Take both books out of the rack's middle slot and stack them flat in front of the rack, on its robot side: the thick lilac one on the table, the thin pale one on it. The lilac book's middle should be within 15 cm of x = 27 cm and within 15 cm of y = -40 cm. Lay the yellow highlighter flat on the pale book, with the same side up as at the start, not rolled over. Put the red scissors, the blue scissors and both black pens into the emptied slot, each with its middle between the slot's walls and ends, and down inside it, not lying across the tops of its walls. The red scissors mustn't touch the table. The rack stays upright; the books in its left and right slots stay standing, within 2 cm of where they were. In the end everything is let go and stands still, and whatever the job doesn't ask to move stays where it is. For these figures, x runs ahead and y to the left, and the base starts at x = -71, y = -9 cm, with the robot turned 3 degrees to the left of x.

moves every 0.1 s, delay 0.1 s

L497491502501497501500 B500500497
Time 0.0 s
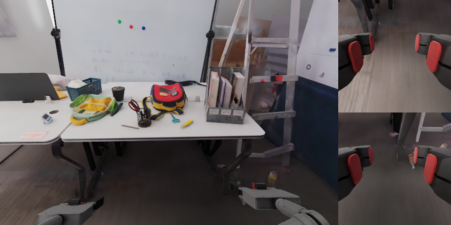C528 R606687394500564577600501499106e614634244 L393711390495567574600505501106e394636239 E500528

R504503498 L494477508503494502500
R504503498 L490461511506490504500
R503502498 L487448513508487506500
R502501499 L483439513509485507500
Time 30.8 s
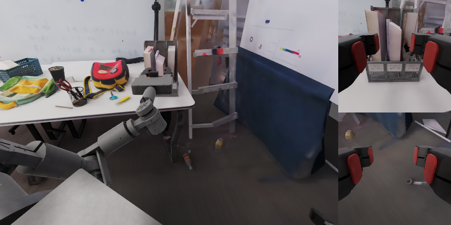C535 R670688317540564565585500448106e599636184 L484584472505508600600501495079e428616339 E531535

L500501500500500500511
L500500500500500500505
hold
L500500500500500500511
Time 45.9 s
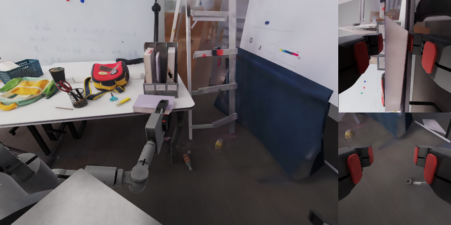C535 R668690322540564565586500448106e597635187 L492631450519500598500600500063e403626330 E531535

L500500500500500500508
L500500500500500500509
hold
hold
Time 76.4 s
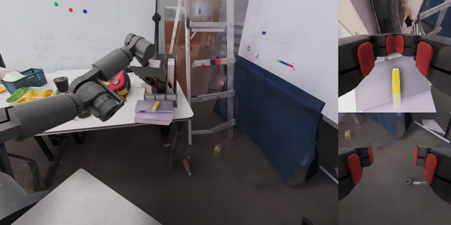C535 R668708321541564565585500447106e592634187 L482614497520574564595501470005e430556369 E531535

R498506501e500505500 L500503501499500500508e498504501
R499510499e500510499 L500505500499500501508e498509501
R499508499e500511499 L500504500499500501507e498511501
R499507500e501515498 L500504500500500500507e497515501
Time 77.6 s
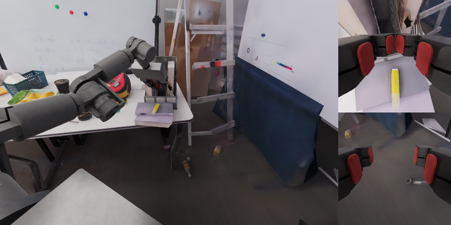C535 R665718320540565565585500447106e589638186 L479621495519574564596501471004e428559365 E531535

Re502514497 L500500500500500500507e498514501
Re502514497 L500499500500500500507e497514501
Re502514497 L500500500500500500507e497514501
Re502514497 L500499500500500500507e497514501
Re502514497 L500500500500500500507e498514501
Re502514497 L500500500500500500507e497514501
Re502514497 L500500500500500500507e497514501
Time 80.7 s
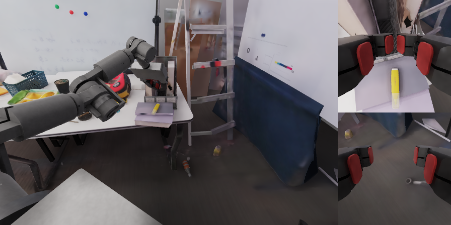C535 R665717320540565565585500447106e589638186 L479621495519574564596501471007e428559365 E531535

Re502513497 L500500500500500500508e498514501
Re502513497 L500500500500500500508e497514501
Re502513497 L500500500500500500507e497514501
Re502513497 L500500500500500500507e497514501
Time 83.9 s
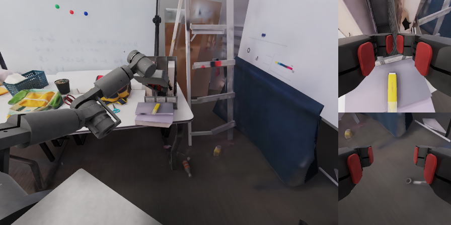C535 R665717319540565565585500448106e589638186 L482624496520567571596501472019e423576365 E531535

L500497500500500500519
hold
hold
L499499500500500500514
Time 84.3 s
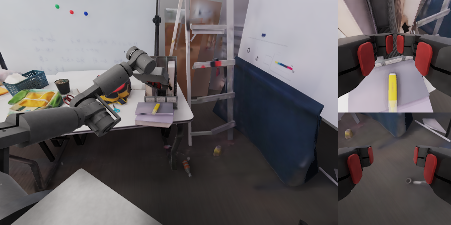C535 R665717319540565565585500448106e589638186 L482621496521567571596501472021e423574365 E531535

L499499500500500500511
hold
L500500500500500500507
L501500500500500500513
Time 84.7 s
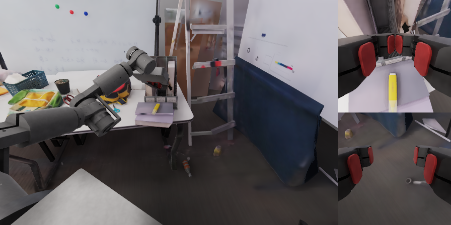C535 R665717319540565565585500448106e589638186 L482621496521567571596501472024e423574365 E531535

L500499500500500500509
hold
L500500500500500500507
L500500500500500500518
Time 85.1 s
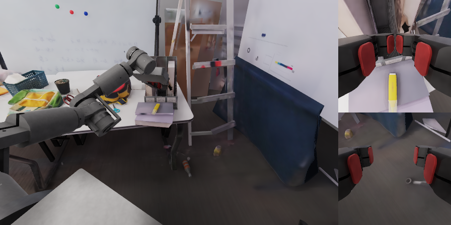C535 R665717319540565565585500448106e589638186 L482621496521567571596501472026e423574365 E531535

hold
hold
L500500500500500500510
L500500500500500500515
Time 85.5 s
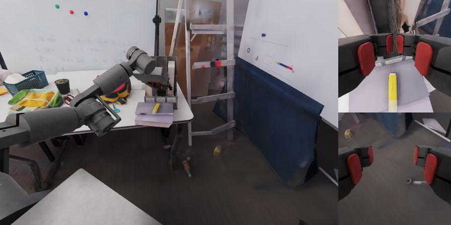C535 R665717319540565565585500448106e589638186 L482621496521567571596501472028e423574365 E531535

hold
hold
L500500500500500500510
L500499500500500500518
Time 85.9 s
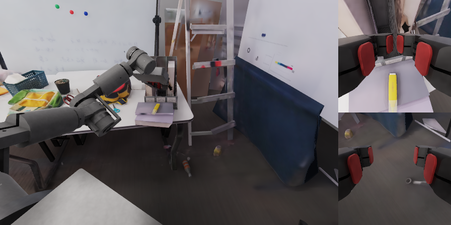C535 R665717319540565565585500448106e589638186 L482621496521567571596501472028e423574365 E531535

hold
hold
L500500500500500500514
L500500500500500500512
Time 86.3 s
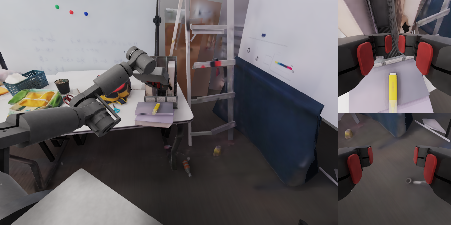C535 R665717319540565565585500448106e589638186 L482621496521567571596501472031e423574365 E531535

hold
L500499500500500500505
L500500500500500500515
L500500500500500500510
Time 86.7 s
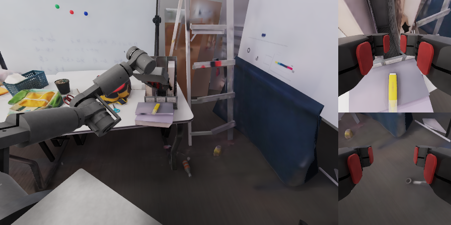C535 R665717319540565565585500448106e589638186 L482621496520567571596501472036e423574365 E531535

hold
L500500500500500500508
L500500500500500500515
L500500500500500500510
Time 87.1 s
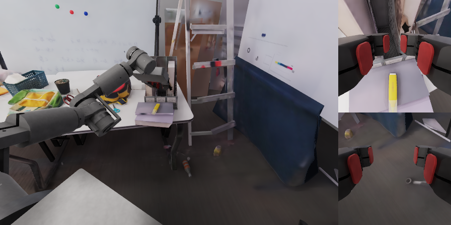C535 R665717319540565565585500448106e589638186 L482621496520567571596501472036e423574365 E531535

hold
L500499500500500500507
L501499500500500500521
L500500500500500500509
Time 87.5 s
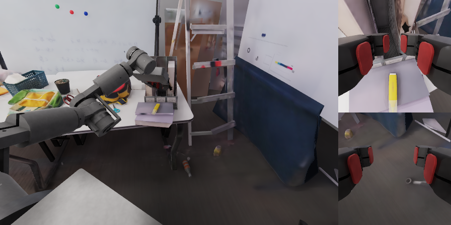C535 R665717319540565565585500448106e589638186 L481621496520567571596501472037e423574365 E531535

hold
L500500500500500500508
L500499500500500500519
hold
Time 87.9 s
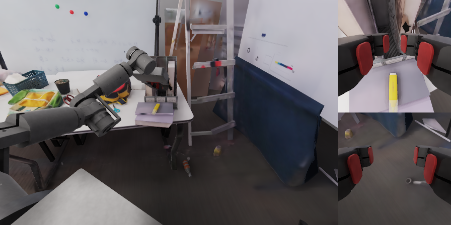C535 R665717319540565565585500448106e589638186 L481621496520567571596501472037e423574365 E531535

hold
L501500500500500500509
L500500500500500500521
hold
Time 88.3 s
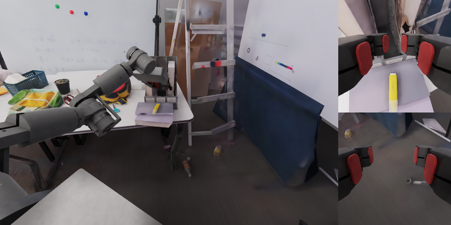C535 R665717319540565565585500448106e589638186 L481621496520567571596501472036e423574365 E531535

hold
L501500500500500500514
L500500500500500500510
hold
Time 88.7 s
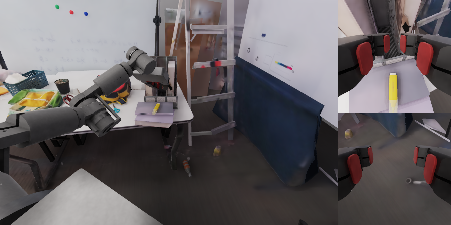C535 R665717319540565565585500448106e589638186 L481621496520567571596501472032e423574365 E531535

L500500500500500500508
L500499500500500500522
hold
hold
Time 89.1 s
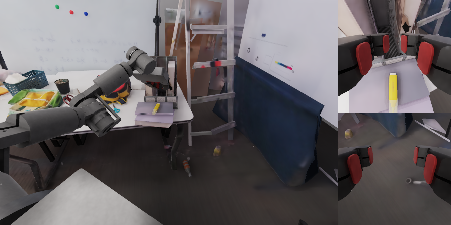C535 R665717319540565565585500448106e589638186 L481621496520567571596501472027e423574365 E531535

L500500500500500500514
L500500500500500500511
hold
hold
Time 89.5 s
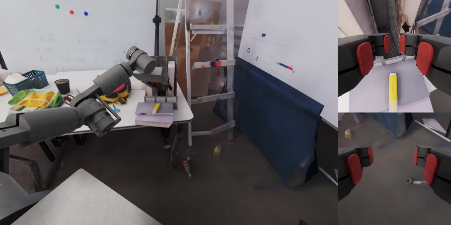C535 R665717319540565565585500448106e589638186 L481621496520567571596501472022e423574365 E531535

L500500500500500500515
L500500500500500500511
hold
L500499500500500500507
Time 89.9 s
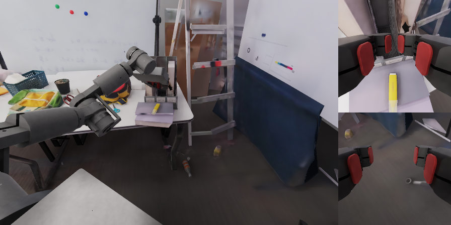C535 R665717319540565565585500448106e589638186 L482621496520567571596501472018e423574365 E531535

L500500500500500500521
L500500500500500500509
hold
L500500500500500500507
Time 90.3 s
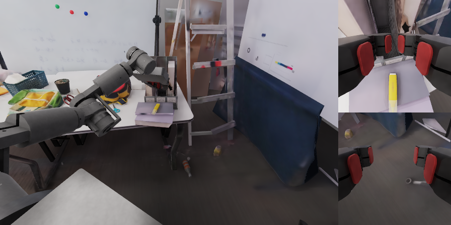C535 R665717319540565565585500448106e589638186 L482621496520567571596501472020e423574365 E531535

L500500500500500500517
hold
hold
L500499500500500500508
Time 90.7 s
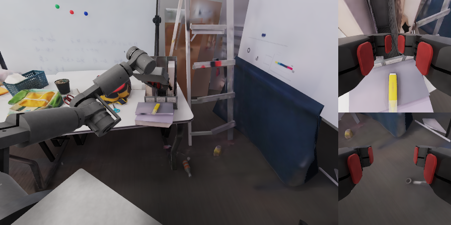C535 R665717319540565565585500448106e589638186 L482621496520567571596501472019e423574365 E531535

L500499500500500500518
hold
hold
L500500500500500500512
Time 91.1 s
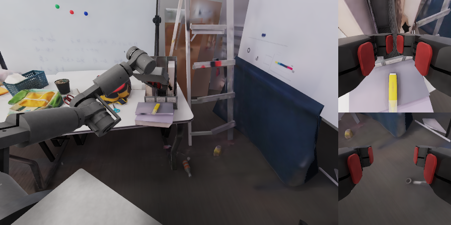C535 R665717319540565565585500448106e589638186 L482621496520567571596501472019e423574365 E531535

L500500500500500500518
hold
hold
L500499500500500500514
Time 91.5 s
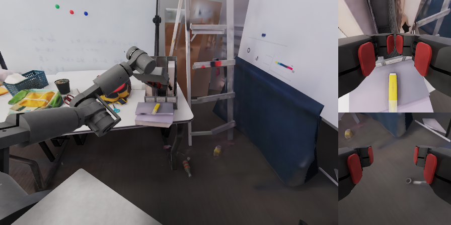C535 R665717319540565565585500448106e589638186 L482621496520567571596501472022e423574365 E531535

L500499500500500500508
hold
hold
L500500500500500500515
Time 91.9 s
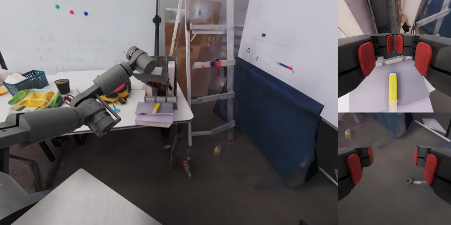C535 R665717319540565565585500448106e589638186 L482621496520567571596501472021e423574365 E531535

L500500500500500500509
hold
L500507504500500500493
L500516508500501500506
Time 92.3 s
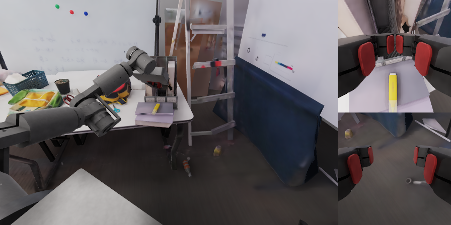C535 R665717319540565565585500448106e589638186 L482621496521567571596501472013e423574365 E531535

L500520511
L500523511500500500490
L500520507500500500487
L500517502
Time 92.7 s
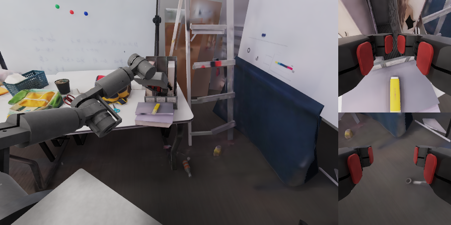C535 R665717319540565565585500448106e589638186 L481630500521567571596500471014e424575365 E531535

L500514499
L500513497
L500507494
L499502492
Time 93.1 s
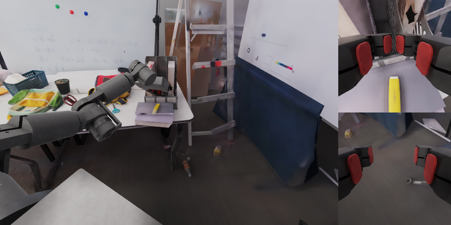C535 R665717319540565565585500448106e589638186 L482635500521567572596501471009e424579364 E531535

L499501491500500500505
L500501491
L500502490
L500502491
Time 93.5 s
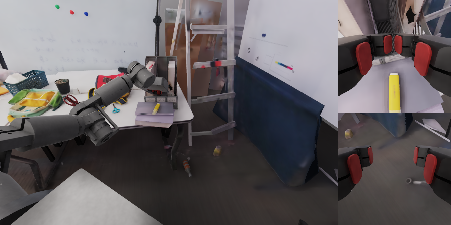C535 R665717319540565565585500448106e589638186 L482634497522566572596500471007e421583363 E531535

L500503494499500501506
L500503497499500501507
L501503498500501500507
L500503498
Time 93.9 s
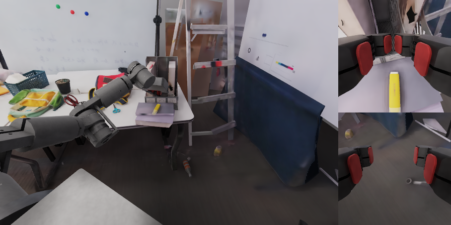C535 R665717319540565565585500448106e589638186 L482633496521566572596500471012e421584363 E531535

L500503498
L500503498
L499503498
L500503498499500501507
